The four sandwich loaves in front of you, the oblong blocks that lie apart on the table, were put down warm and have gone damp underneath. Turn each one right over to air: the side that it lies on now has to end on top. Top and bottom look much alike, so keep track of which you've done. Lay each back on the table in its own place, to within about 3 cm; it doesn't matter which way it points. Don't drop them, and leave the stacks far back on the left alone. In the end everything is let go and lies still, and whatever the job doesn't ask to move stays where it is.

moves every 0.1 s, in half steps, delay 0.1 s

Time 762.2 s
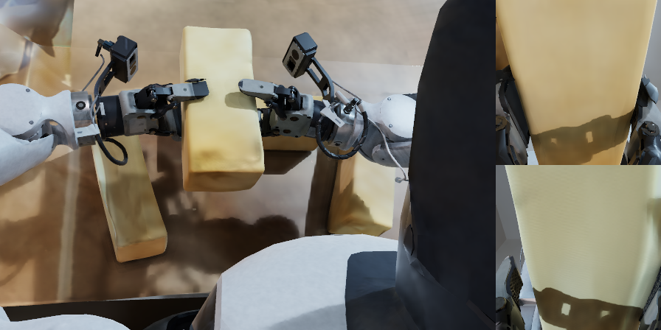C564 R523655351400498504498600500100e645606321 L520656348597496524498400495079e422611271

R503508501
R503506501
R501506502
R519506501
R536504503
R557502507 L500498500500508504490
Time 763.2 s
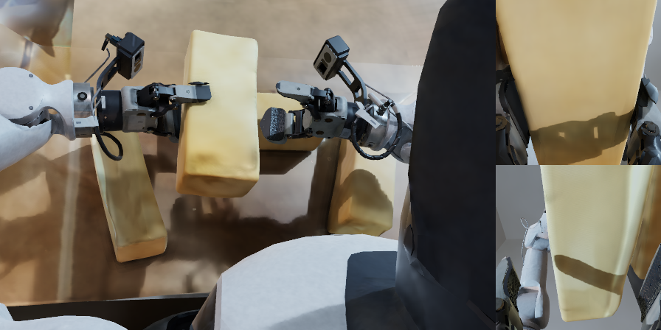C564 R538656352400498504498600499102e655606314 L520657346599505514505400496079e423610273

R547500506 L499492507503516514490
R542502506 L498494508504518516490
R553502505 L497500504505526525490
R559502508 L501494506509528525490
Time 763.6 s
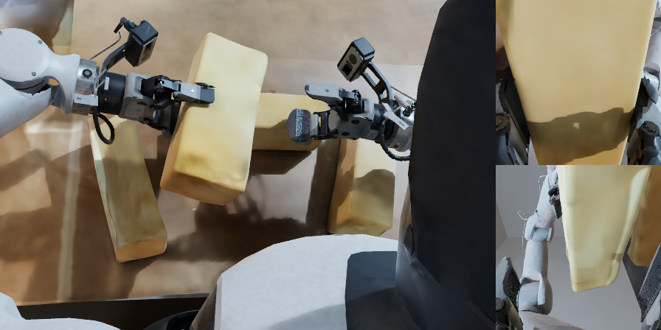C564 R548656353400498504498600500102e662606308 L521658345598518497518402493079e425607279

R553500509 L501494506509528525490e520488537
R548500508 L506496503509528525490
R543502508e525514470 L513494502513528523490
R538502506e522514474 L516496496514528524490
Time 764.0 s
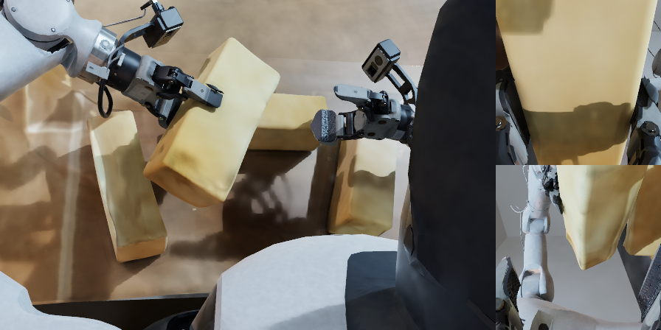C564 R559656354400498504498600500102e668607301 L522659343590537478533407481079e430604287

R535500506 L518494495513528523490
R530500504 L523494492514530522490
R528500505 L525496491516530521490
R525500504 L526494490518528520490
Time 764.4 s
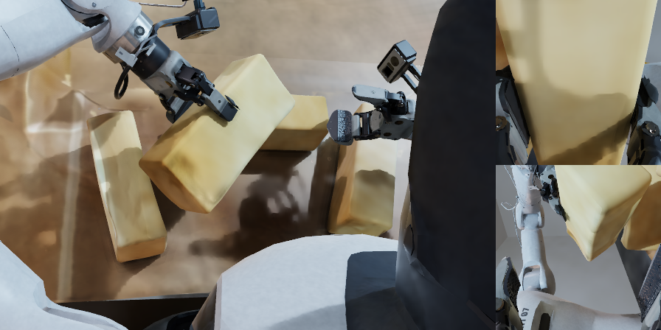C564 R565656354400498504498600500102e671608297 L526660340576554463542416464079e437599294

R524500505 L526496490520528519490
R521502504 L527494487520530519490
R520502503 L527496487520530519490
R517502502 L528494489520530516490
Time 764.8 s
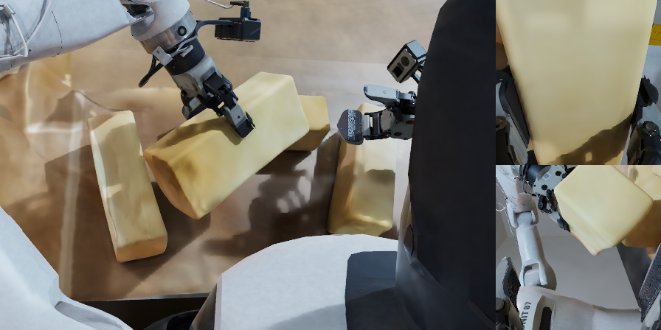C564 R569656355400498504498600500102e673609294 L530661336558569457543429445079e444593300

R515500503 L527496487522530515490e543454515
R514500501 L527496487523530512490e543452511
R513500502 L523498487524530514490
R511502503 L524498489525528511490
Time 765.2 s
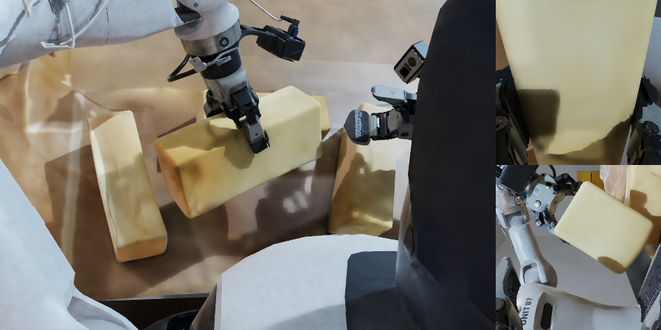C564 R572656355400498504498600500102e674609293 L535662333540581458535444425079e452585303

R510502501 L527496487525530509490
R510502501 L526504490525530509490
R510502501 L525516491525530509490e533468502
R508500502 L518540492526528506490e527482503
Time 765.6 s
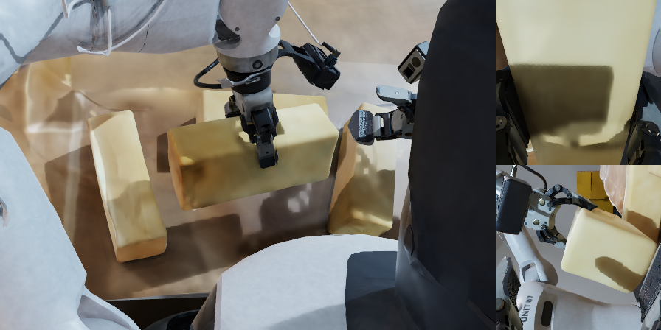C564 R574656355400498504498600500102e674610292 L540663330525591466520461410079e458581304

R507500501 L512558493528528505490
R507500501 L506570494528520505490
R505502502 L504572495527512503490
R503502501 L502558495520506503490
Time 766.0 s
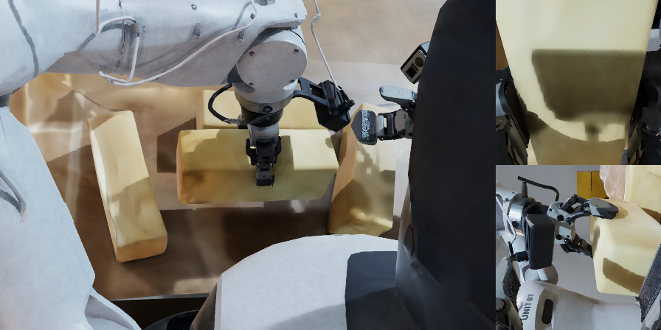C564 R575656355400498504498600500102e675610291 L542676330517597483504482402079e462579306

R504502500 L500556496515502503490
R504502500 L498556501516500500490e498528513
L496552497512500500490e495530512
L501530497
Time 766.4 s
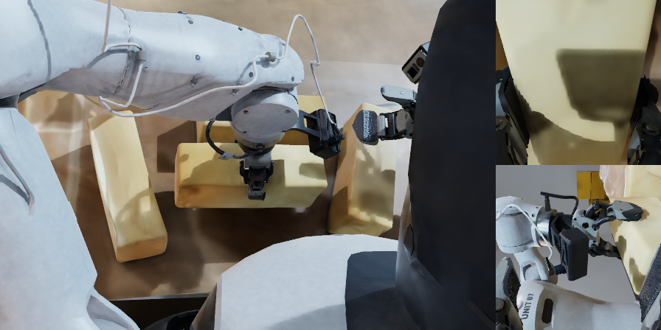C564 R576656356400498504498600500102e675610291 L542687330516599495502495400079e462583308

L501524502
R503500501 L501526506
L498526505
R503500501 L498520505
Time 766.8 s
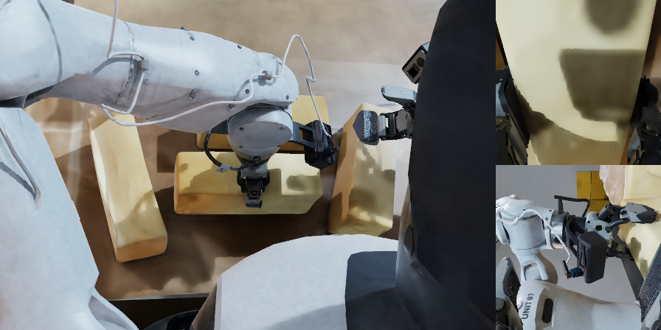C564 R576656356400498504498600500102e675610291 L543693329516599496502496400079e463586309

L498516505
L499510507
L499510507
L499510507
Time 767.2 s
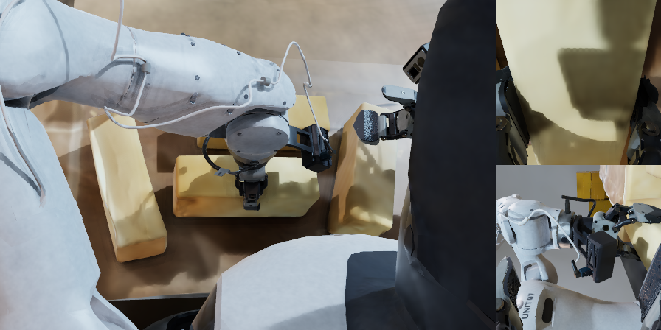C564 R576656356400498504498600500102e675610291 L542695329516599496502495400079e463587310

R502500499 L498512505
L499512507
L499508507
L499504507
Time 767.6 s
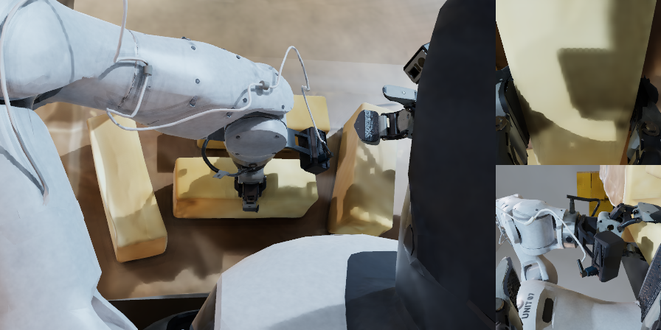C564 R577656356400498505498600500102e675610290 L542698329516599496502495400079e464589311

L499500507
L499500507
hold
hold
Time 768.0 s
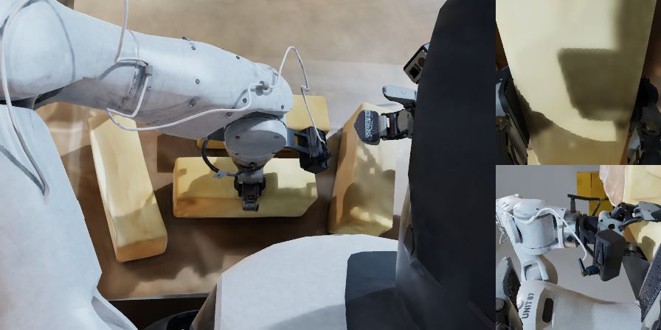C564 R577656356400498504498600500102e675610290 L542698330516599496502496400079e464589311

hold
hold
L500504500
L500510500
L499508498501500502514
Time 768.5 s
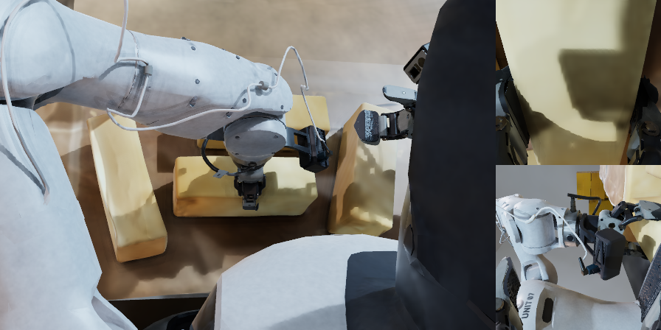C564 R577656356400498504498600500102e675610290 L542698330516599497502496400079e464589311

L499504498501500502512
L501502497500500500510
hold
L500502496
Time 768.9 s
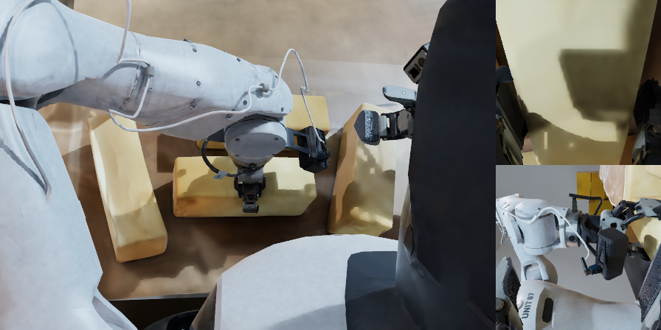C564 R577656356400498504498600500102e675610290 L542699330516599497503497400090e464589311

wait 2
L499478498
L499454498
L502436503
L502430503
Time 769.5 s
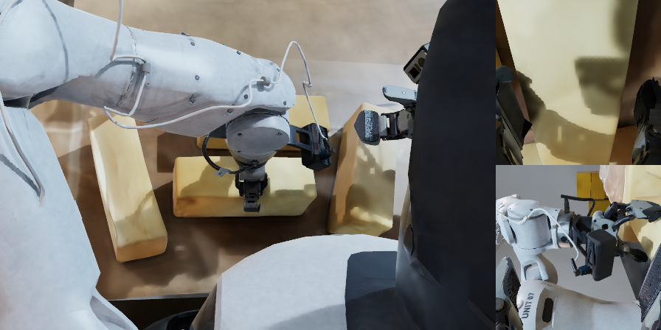C564 R577656356400498504498600500102e675610290 L542693329515599497503496400090e463586309

R493500499500500500510 L493454504502492499509
R486500499500500500510 L481480503502484499509
R469500497500498500506 L464490497500474500506
R457500496 L452488497500466500500e451504474
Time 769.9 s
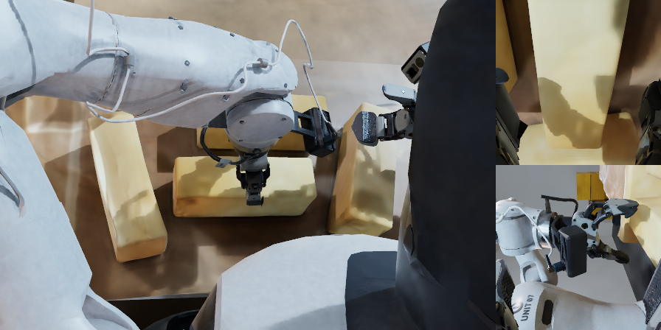C564 R575656356400499505499600499110e674610292 L540686330516599499511497401098e458583306

R453500494 L450490496500464500500e450508471
R452500492 L454492496499464498500
R452500492 L454494496498462501500
R452498492 L452494497498462501500
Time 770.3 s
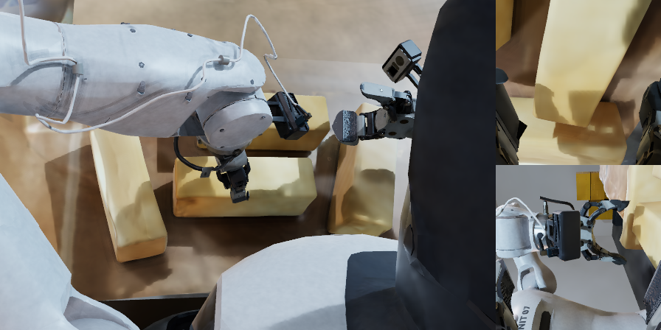C564 R566656355400499504499600500111e671608297 L529684331516599503538497407099e449583300

R453500494 L454496496500464500500
R453500494 L452498497500462500500
R452500492 L456500495500462500500
R452498492 L457500496500464500500
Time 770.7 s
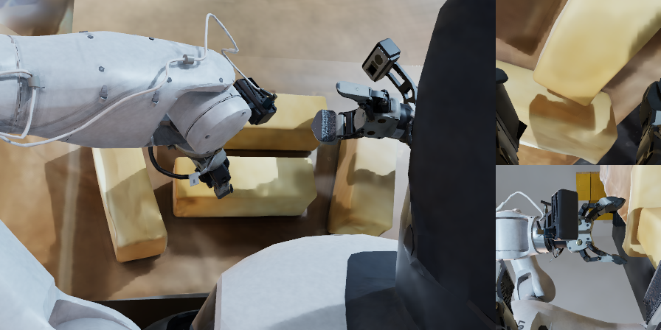C564 R556656354400499504499600500111e667607302 L519683331514599507562497422099e442584294

R452498492 L457500496499464498500e465520469
R452498492 L457500496499462498500e465522469
R452500492 L460502495499462498500
R452500492 L463504495500464500500
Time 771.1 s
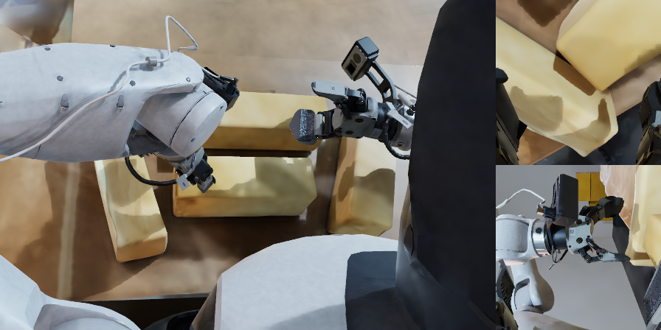C564 R547656353400499504499600500111e662607308 L509683332512599511581497442099e435587288

R452500492 L463506495500464500500
R452498492 L463506495499462498500
R452498492 L463506495497462499500
R450498493 L465506494497464499500
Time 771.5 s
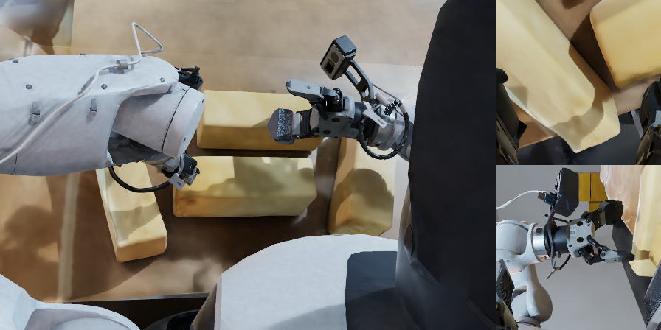C564 R538656353400499504499600500111e656607313 L500684332508599514594497466099e431590283

R450498493 L468506495500464500500
R453498494 L469508497500462500500
R454500496 L470506496499462498500
R457500496 L473506497499466498500
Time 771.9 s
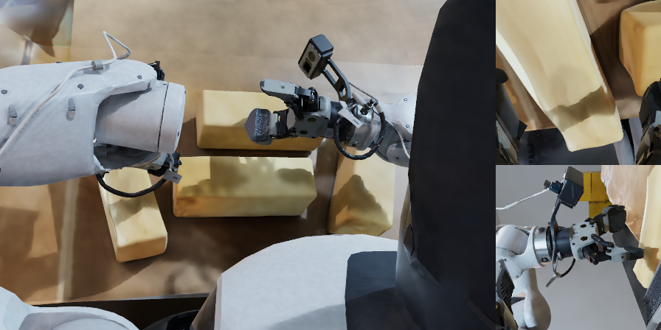C564 R529656351400499504499600500111e650607318 L492686331504599515600497494099e428592279

R470500496 L480502502501480502500
R476500497 L481500503502484503500
R477500499 L487502501501482502500
R477500499e475492512 L487502501501484502500
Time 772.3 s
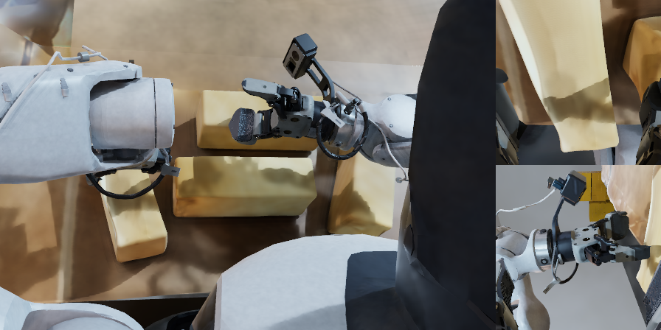C564 R523656351400499504498600500111e645607321 L488686331502599516599496511099e430586278

R481500499e476490511 L488502500500488500500
R486500499 L490500499500490500500
R488498500 L493500499500488500500e513478502
R487498501 L494502501501488502500e515476506
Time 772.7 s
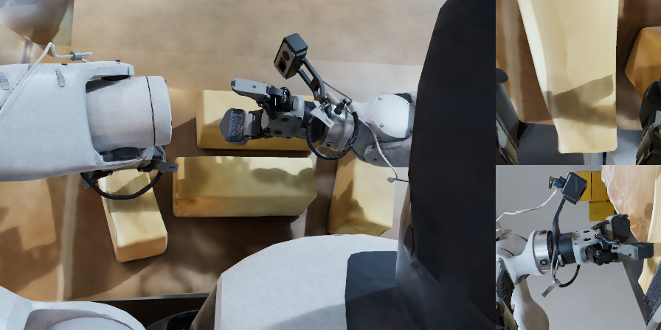C564 R519656350400499504499600500111e642606322 L486687330501599516598496520099e431583278

R487498501 L492502502501490502500
R487500501 L493502499498490501500
R491500500 L496500500500492500500
R496500500 Le514480504
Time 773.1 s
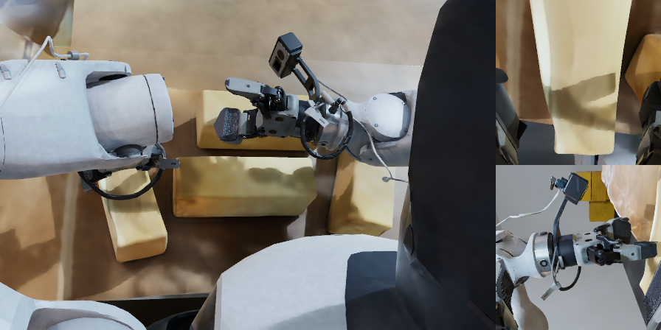C564 R517656350400499504499600500111e640606323 L484687330499599516596497528099e433580279

Le514480504
hold
hold
hold
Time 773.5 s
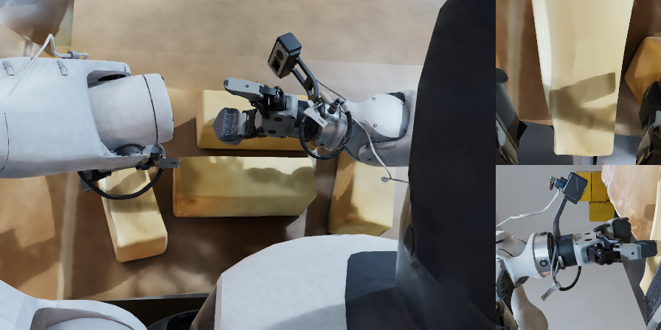C564 R517656350400498504498600500111e640606323 L484687330499599516596496529099e434578279

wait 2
L501510497
L499520498
L500536496498502501500e523488524
L498546497e530486534
L492544498
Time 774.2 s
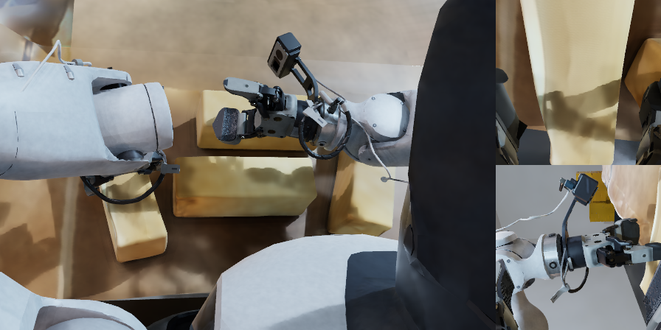C564 R517656350400498504498600500111e640606323 L485692331500599517596496528099e436577282

L495540496
L498528497e524488523
L498518497e531476519
L492506502499500503460
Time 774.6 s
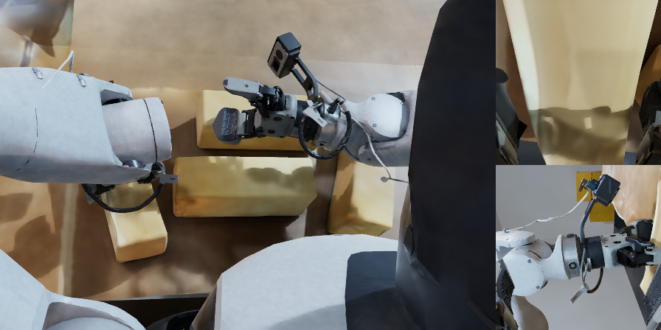C564 R517656350400498504498600500111e640606323 L485699330499599516596496528099e440577287

L497502502500500500460
L493502499499500503460
L493502499499500503460
L493502499499500503460
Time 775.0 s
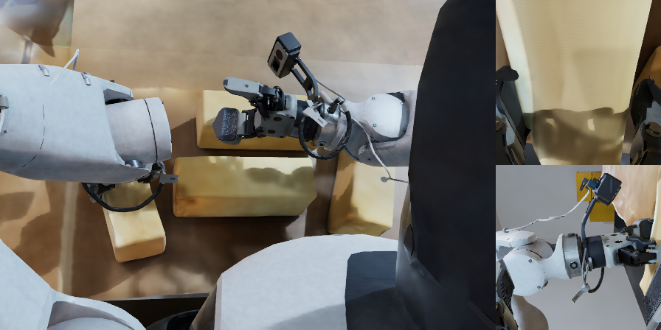C564 R517656350400498504498600500111e640606323 L485699330500599516596496527085e442575288

L493502499498498501460
L493488499
L495474498
L503442505504500495490
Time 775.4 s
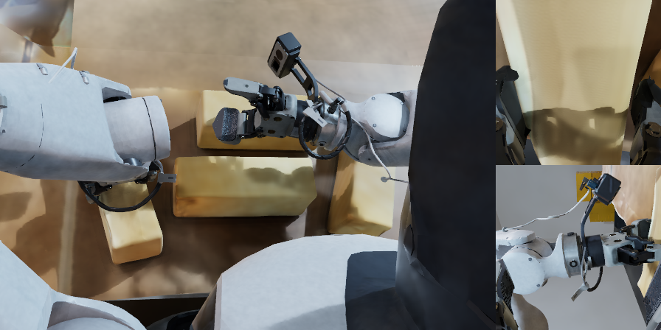C564 R517656350400498504498600500111e640606323 L484698329499599514596497528086e442574286

L504418507508502489490e498442430
L501400511512500477490e478450394
L497392511515500469490
L512400530516500463490
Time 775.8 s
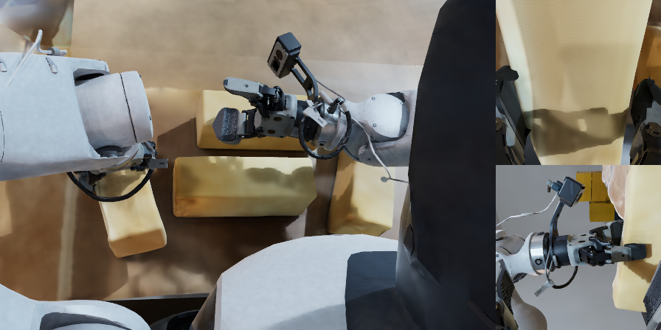C564 R517656350400498504498600500111e640606323 L485682329511598518595485527086e438567272

L523410549518502463490
L526428563517504461490
L528444567515504462490
L518466549511504471490
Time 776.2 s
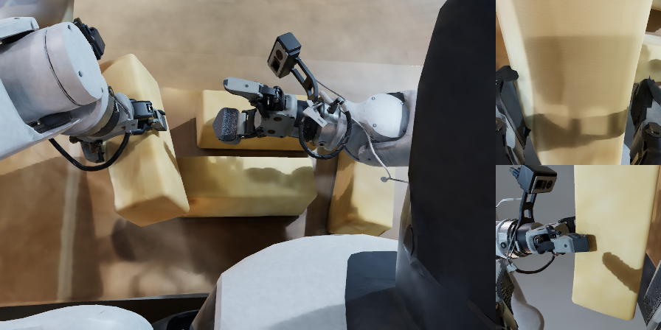C564 R517656350400498504498600500111e640606323 L491666338538589526587457522086e430571257

L512480530508504477490e477538496
L508488518506502483490e481534495
L509488516506502485490
L508488514505502488490
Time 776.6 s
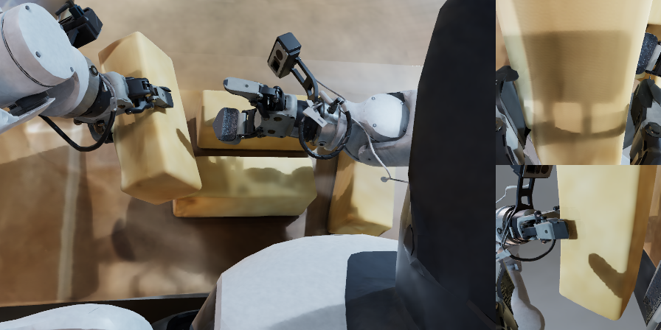C564 R517656350400498504498600500111e640606323 L494663344551581529580443517086e427578257

L504490511504502491490
L506490510506504483490
L507488512508504473490
L504492511507502476490
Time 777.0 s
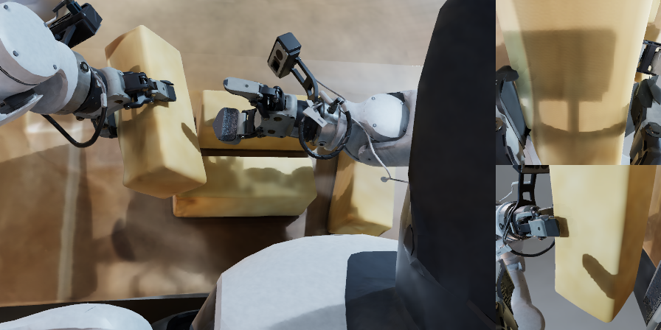C564 R517656350400498504498600500111e640606323 L496661346560574530574434513086e424582256

L502494508507504471490
L504494503509508463490
L498496505508506461490e482564487
L497496504507504459490
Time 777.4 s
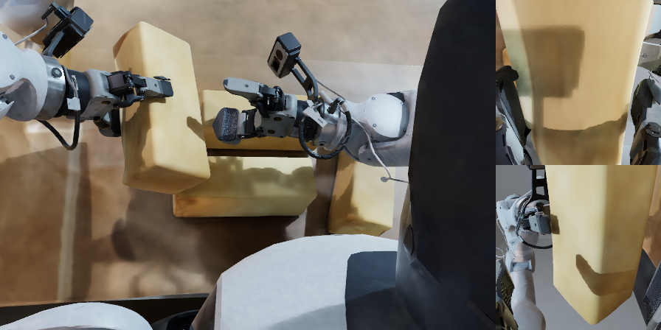C564 R517656350400498504498600500111e640606323 L498659346577556531557418507085e421591254

L500494504507504459490
L499496503505506460490
L499498503506508462490
L499502503506506462490
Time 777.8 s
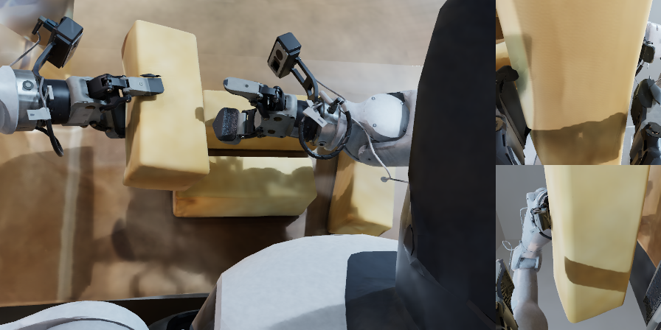C564 R517656350400498504498600500111e640606323 L499657347591529529530405500085e420597257

L498504501505506463490
L498504501502506462490
L501502502502506471490
L501504502502504483490
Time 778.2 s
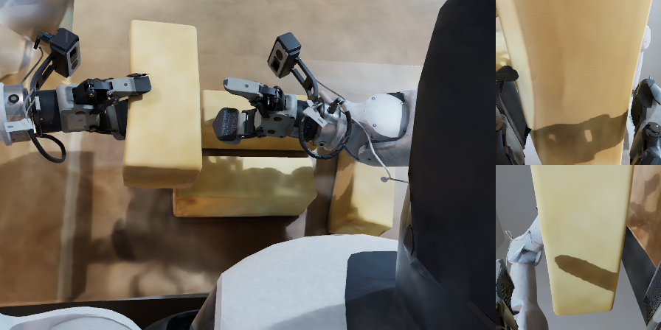C564 R517656350400498504498600500111e640606323 L500655346597502525503400496085e422599267

L502498503502502492490e497522504
L502496503e497516495
L500492504
L499492503
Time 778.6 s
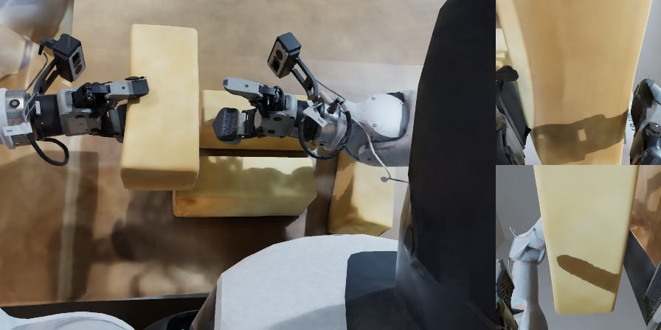C564 R517656350400498504498600500111e640606323 L500656346597497524498400496085e422602269

L500492504
L501494502
L501496502
hold
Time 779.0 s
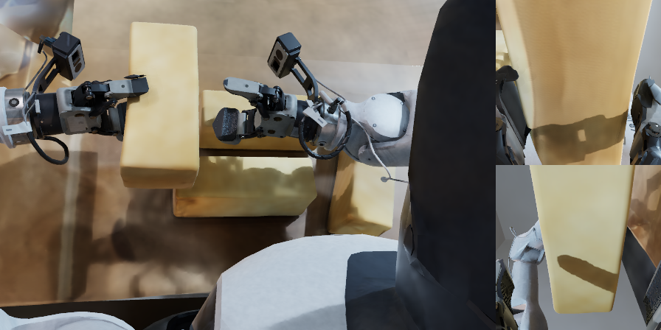C564 R517656350400498504498600500111e640606323 L500655347597497524498400495085e422602269

hold
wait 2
R483500498
R467502498
R448502492
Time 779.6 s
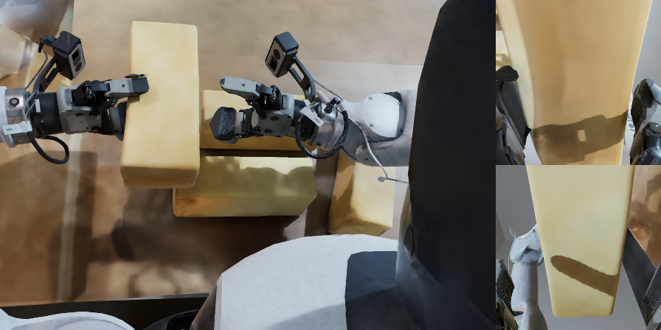C564 R515656350400498504498600500111e638607324 L500655347597496524498400495085e422602269

R437504494
R449502491 Le494512490
R468502495e464492509 Le495514487
R486502499500500500460e478490505
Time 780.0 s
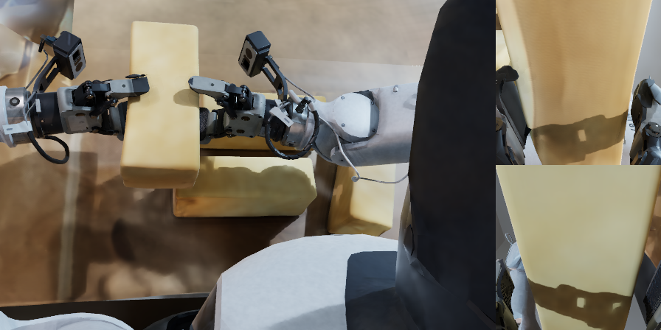C564 R504656349400498504498600499111e630608327 L500655347597496524497400495085e422603269

R497502499502500499460
R501502502502500499460
R502502499502500499460
R502504499501500497460
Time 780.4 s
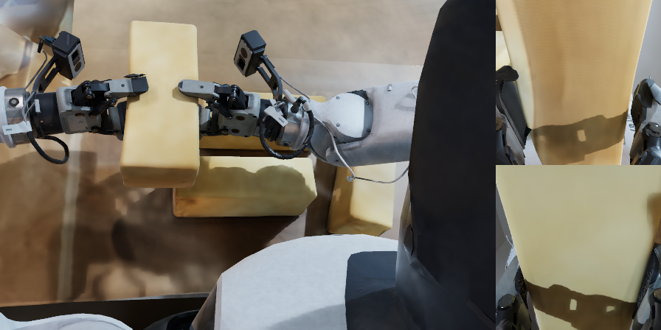C564 R503656349400497504497600500085e627607328 L500655347597496524498400495085e421603268

R502504499499500498460
L501500497500500500523
L501500497500500500523
L500500500500500500519
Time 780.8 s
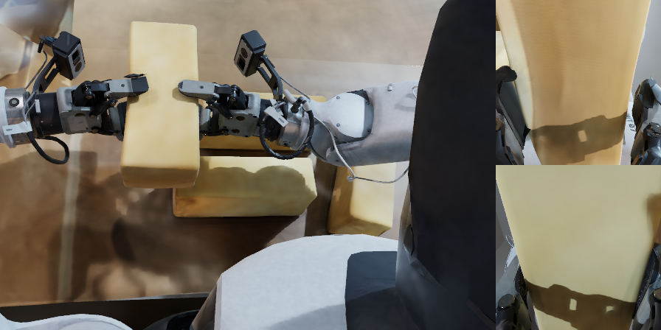C564 R503657349400499504499600500085e627606328 L500655347597496524497400495095e421604268

R498494501
R498492501
R498492501
R498494501
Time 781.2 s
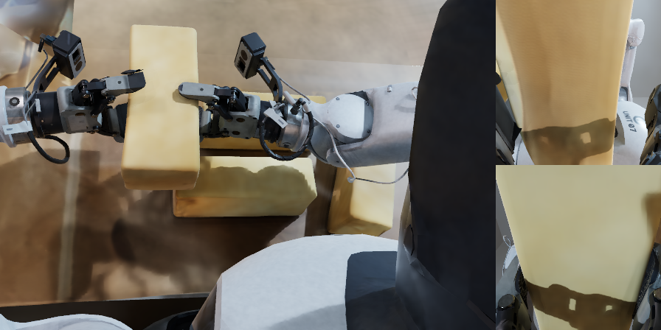C564 R503657349400499504499600499085e627607328 L500655347597496524497400495107e421604268

R498496501 L481502499
L464502497
R500498500502498495490 L443502495500496500500
R500500500501498490490 L431500495499494503500
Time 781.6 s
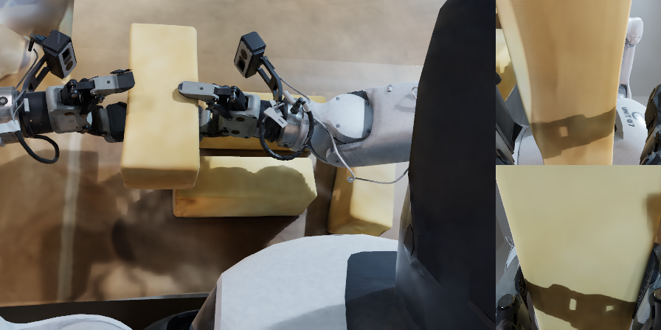C564 R503657349400499504499600500085e627606327 L495655346597496524497400494107e421604266

R500498500501498490490 L439500497499494503500
R499502498503494480490 L440492499502486508500
R498502497505490468490 L435490497503476517500
R493496495507490464490e476424486 L437482498504474516500e491532397
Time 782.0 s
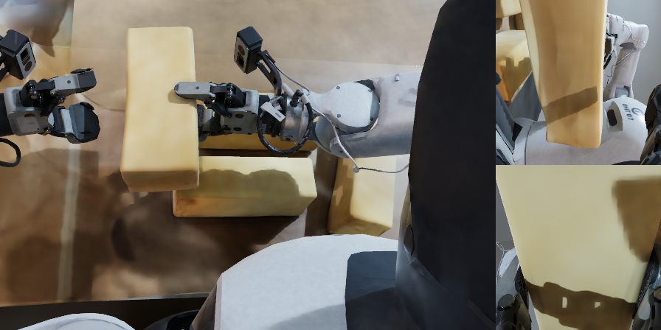C564 R503658349401512501512599500085e627600326 L482655345595502531504400495107e419606256

R488494491507490464490e468426483 L447478500506478510500
R483500486509488463490 L453482498503482510500
R479498487510488465490 L460488497503484510500
R476494486510490465490 L466484501505486509500
